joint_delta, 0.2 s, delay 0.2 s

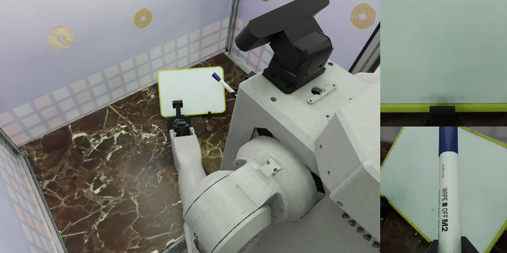R joints 35 -20 -7 133 -18 -30 7, 423 -252 209, 90 25 -36, 26 -97 0, 15. L joints -1 -1 -25 -90 -4 38 5, 567 -70 14, 69 -37 -63, -48 -88 0, 14. Camera -86 367 1030, 47 -37 -80, -59 -81 2

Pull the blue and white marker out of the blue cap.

R500500500498501500499485 L524494478532517483481520
